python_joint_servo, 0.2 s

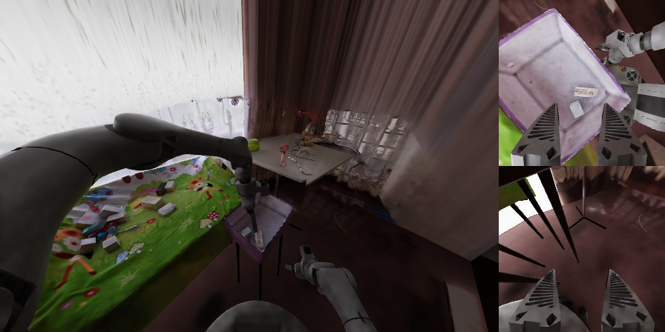R joints -68 1 0 -101 -1 -53 1, 431 -227 -257, 50 1 -87, 0 -100 -1, 119. L joints -47 17 115 -80 -64 55 -40, 503 15 20, -7 -13 -99, -98 -17 9, 106. Base. Camera 40 25 598, 87 1 -50, 0 -100 -1
right.servo_j([-1.181, 0.011, 0.005, -1.764, -0.009, -0.932, 0.009])
right.gripper.move(0.119)
left.servo_j([-0.819, 0.294, 2.015, -1.397, -1.118, 0.964, -0.690])
left.gripper.move(0.106)
base.move(0.000, 0.000, 0.000)

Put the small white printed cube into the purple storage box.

left.servo_j([-0.840, 0.316, 2.009, -1.412, -1.123, 0.964, -0.697])
left.gripper.move(0.108)
base.move(0.000, 0.000, 0.001)
